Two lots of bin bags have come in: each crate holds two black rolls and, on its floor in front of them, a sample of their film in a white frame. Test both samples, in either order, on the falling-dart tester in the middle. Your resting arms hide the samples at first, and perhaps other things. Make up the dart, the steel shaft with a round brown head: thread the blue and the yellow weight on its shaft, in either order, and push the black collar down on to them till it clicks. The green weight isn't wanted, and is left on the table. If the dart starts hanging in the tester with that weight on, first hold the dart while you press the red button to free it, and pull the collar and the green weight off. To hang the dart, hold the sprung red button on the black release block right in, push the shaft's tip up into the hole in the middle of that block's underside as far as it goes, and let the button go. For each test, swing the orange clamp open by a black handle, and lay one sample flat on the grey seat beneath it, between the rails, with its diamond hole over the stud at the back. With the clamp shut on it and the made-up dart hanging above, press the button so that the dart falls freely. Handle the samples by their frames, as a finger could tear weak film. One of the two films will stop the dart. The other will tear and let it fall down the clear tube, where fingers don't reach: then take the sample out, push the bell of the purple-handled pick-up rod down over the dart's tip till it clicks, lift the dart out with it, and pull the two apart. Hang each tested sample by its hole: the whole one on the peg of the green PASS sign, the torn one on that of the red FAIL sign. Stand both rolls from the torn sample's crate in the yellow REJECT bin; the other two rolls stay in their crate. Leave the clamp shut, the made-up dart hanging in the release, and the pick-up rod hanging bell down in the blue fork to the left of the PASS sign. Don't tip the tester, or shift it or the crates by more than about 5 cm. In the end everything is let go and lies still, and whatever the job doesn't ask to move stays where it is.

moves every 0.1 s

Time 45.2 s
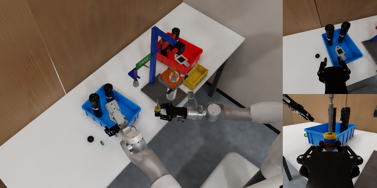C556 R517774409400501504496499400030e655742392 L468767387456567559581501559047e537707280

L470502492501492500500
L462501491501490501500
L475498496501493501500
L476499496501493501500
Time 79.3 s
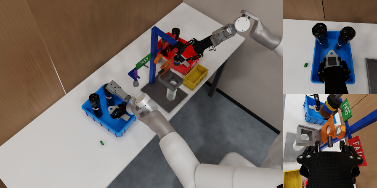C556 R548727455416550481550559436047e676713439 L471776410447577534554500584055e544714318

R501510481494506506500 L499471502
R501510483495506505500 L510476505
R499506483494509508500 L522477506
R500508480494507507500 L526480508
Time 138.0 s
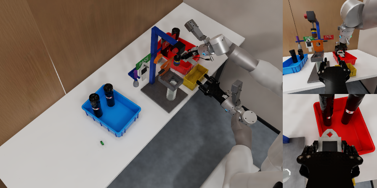C556 R555758483459577549424501435055e650730416 L571747439433486573574500568048e588739317

R497485467
R499485466
R497485466e501506490
R497485469499499502490e503504496
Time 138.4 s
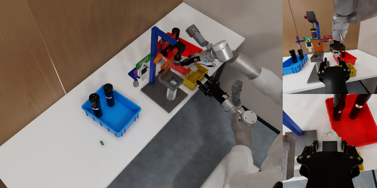C556 R554753469458577548425500434055e649734409 L571747439433486573574500568048e588739317

R500486477
R499489479
R499491482e501501499
R499492486e505499507
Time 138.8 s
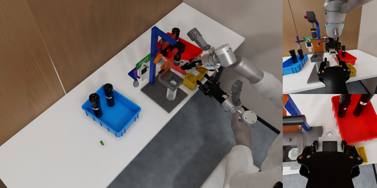C556 R554750460457577547425499433055e649735407 L571747439433486573574500568048e588739317

R500493495
R499493495
R500494495501499500490
R499494492e494503488 Le504502497
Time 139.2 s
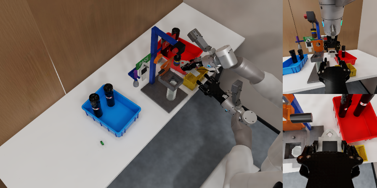C556 R554748458458577548426501433055e649735406 L571747439433486573574500567048e588739317

R500495493 Le504502497
R499496492
R500496493
R500496495
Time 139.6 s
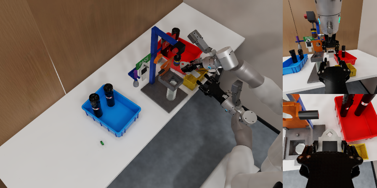C556 R554747455457577548426501432055e647737400 L571747439433486573574500568048e589740316

R500497498
R501498501
R501498502
R500498502
R500498501
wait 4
L494500505
L490500509
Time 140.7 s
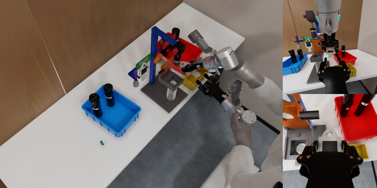C556 R554746455457577548426500433055e646737399 L570748440433486573574500567048e589739317

L487498509500500499500
L492498505
L494498505
L494498506
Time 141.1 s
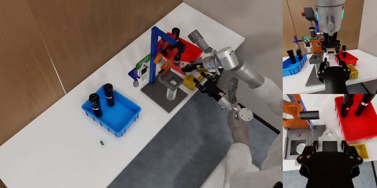C556 R554746455457577548426500433055e646737399 L567747442433487573574499567048e588739318

L493497506
L493497506
L494498506
L494498506
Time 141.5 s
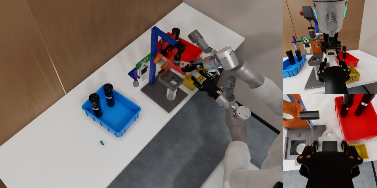C556 R554746455457577548426500433055e646737399 L565747444433487573574499567048e587738320

L496498504e493496507
L497498502e493497505
L499497501
hold
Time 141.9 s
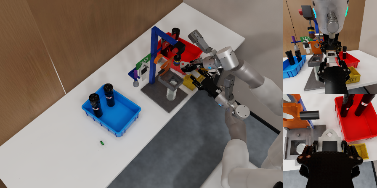C556 R554746455457577548426500433055e646737399 L564747445433487573574499567048e586737321

hold
hold
hold
L500500500500500500460
L500500500500500500460
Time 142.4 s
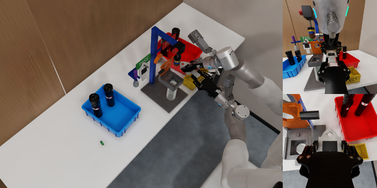C556 R554746455457577548426501433055e646737399 L564747445433487573574499567031e586737321

L500500500500500500465
L500500500500500500475
L500500500500500500475
L500500500500500500475
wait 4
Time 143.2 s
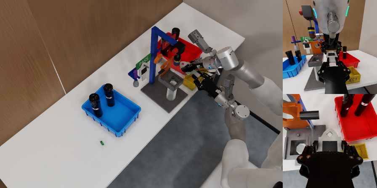C556 R554746455457577548426501433055e646737399 L564747445433487573574499567026e586737321

R500500500500500500518
R500500500500500500518
R500500500500500500515
hold
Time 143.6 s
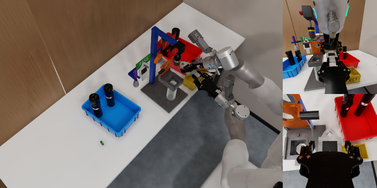C556 R554746455457577548426501433071e646737400 L564747445433487573574499567026e586737321

hold
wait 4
R500488500502499502500
R500476500505498505500
R499473501507493505500 L495501495500498500490
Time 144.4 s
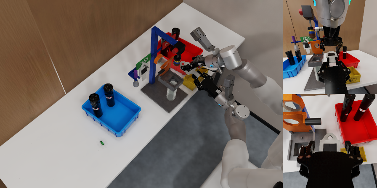C556 R554741455454573550427500432071e647737400 L564747445433487573574499567026e586737321

R499477501509488504500 L490501490500497500490
R501485504510485502500e537489546 L482503482500496501490
R501493504509484500500e541482552 L475505476500495501490
R503498506506491499500 L482504482500497500490
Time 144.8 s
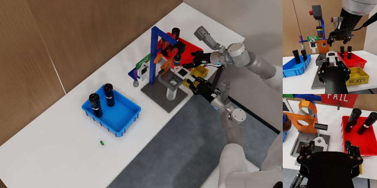C556 R553735455440565546444506418071e662732419 L556747438429486569570500571026e582738317

R502497505506490499500 L483503484
R499497501507486500500e531472540 L481504483
R502497505506491499500e527471536 L483505486
R502497505507489498500 L489503490
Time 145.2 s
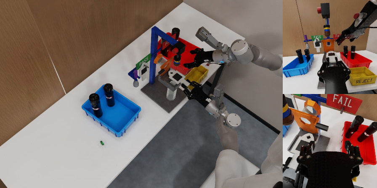C556 R553734455433562540458513410071e672722431 L550748433429486569570500572026e579739311

R499496503508484499500 L491502491
R502496506509483499500 L493503494
R502496506508483499500e526461524 L498502497
R502497506508483499500e521463520
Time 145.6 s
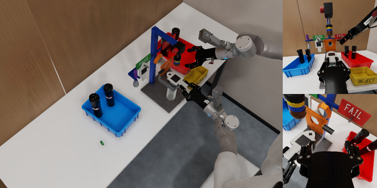C556 R552732455423558527483523404071e681709441 L549748431429486569570499572026e577739309

R502497509509484499500
R501498507509484499500 L499502499
R501497507509484500500 L499502499
R501497507508484499500
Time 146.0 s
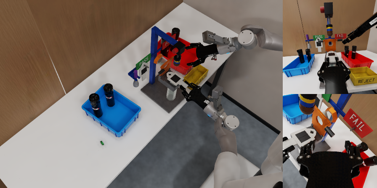C556 R552731456418556514508535407071e686699445 L548748431429486569570499572026e577739309

R501497507508484499500
R500496507508483500500
R501497507508483499500
R500497508508484499500 Le505502500
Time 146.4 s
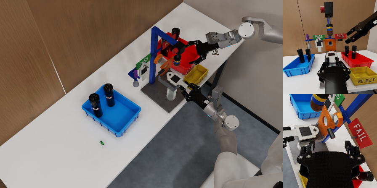C556 R552729457417555498532546417071e686694447 L548749431429486569570499572026e578739309

R499496507508484500500 Le505502500
R499497506507484500500
R499497505507484500500
R499496506508484500500
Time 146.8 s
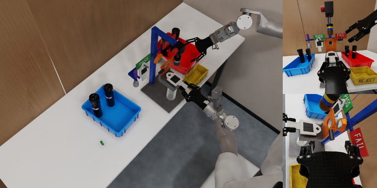C556 R551728458419556483552554434071e683691448 L548749431429486569570499572026e578739309

R499496505508483500500
R499497505504491500500
R499499504
hold
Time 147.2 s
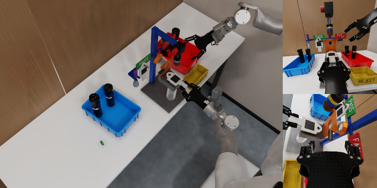C556 R551727459421557477559558443071e679690449 L548749431429486569570499572026e579739309

hold
R493506499500500500473 L498503503499499500490
R486511497500500500473 L495507505
R484512495500500500483 L496507504
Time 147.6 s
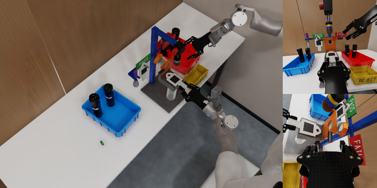C556 R548729458421557477559558443047e676691449 L548751432428487569569500572026e579739310

R487511496 L497505501
R489509497 L499504501
R494506499
R495505500
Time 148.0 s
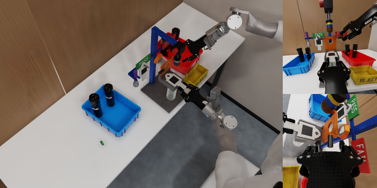C556 R544731456421557477559558443045e673692449 L547752432428487568569500572026e580739311

R495506500
R494506499
R494506499
R494505499
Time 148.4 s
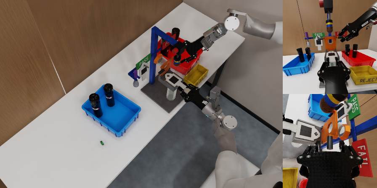C556 R542733456421557477559558443045e671693448 L547752432428487568569500572026e580739311

R495505499
R497504500
R499502501
R500502501
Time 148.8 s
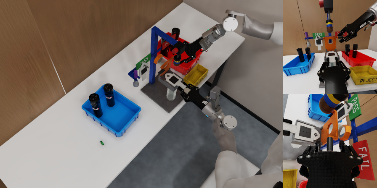C556 R540734456421557477559558443045e669693448 L547752432428487568569500572026e580739311

hold
R500501501500500500470 L500500500500500500523
R500501501500500500470 L500500500500500501523
R501501500500500499482 L500500500500500501519
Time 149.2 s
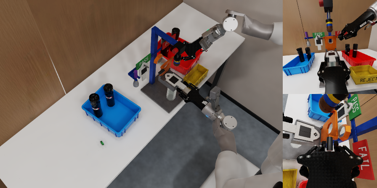C556 R540734456421557477559558443017e669693448 L547753432428487568569500572045e580739311

R501500500 L500498500500500500505
L508499492
L516502484
L514501481499506500500
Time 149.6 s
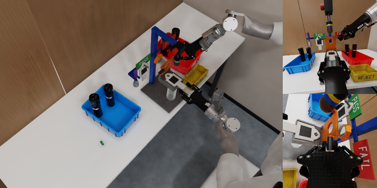C556 R541734456422558477559557443016e670693448 L551752429430486570570500571048e579739307

L507495482498511499500
R505502496503500504500 L491487485497515499500
R509504491507500507500 L484481492497518499500
R514510486509500509500 L476476493498518500500
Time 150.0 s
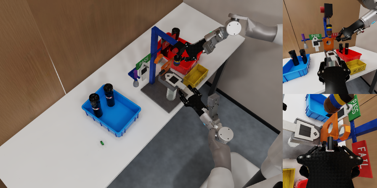C556 R542734455417553482553566447016e675694448 L549747425448492585585500552048e566736292

R516513483509499510500 L476473494498518501500
R517519482510499510500 L475474494498518501500
R516523483511499510500 L475473494498518500500
R515527484510499510500 L475473494498517501500
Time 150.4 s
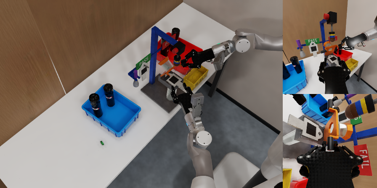C556 R547738450409540490540583461016e685697446 L541738423474496596597500526048e551724281

R514528486510499511500 L475473494498517501500
R512529488511499511500 L475475495498518501500
R509528491509500509500 L475476495498516501500
R506521494505500505500 L480484497498509501500
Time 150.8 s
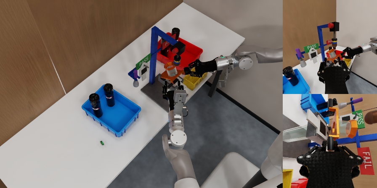C556 R550747447404526495526593474016e689702443 L534729421499499600600499501048e543714276

R504519496505500505500 L485489498499505501500
R502517498506500506500 L491492498499505500500
R502519498505500505500 L490492498499504501500
R502513499503500503500 L493494499
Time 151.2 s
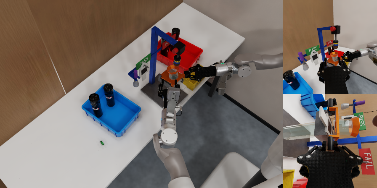C556 R550752446402518497518597482016e688705442 L531727420506500600600500494048e541711276

R501511499501500502500 L495497500e501502501
R501509500502500502500 L498499500
R501511500502500502500
R500510500502500502500 L500502500
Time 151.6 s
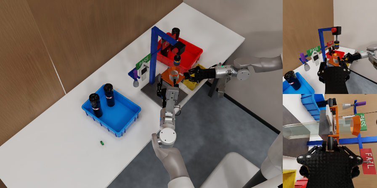C556 R550755446401514497514598486016e687708441 L530726420506500600600500494048e541711276

R500511500502500502500
R501509500502500502500
R501507499
R501505499
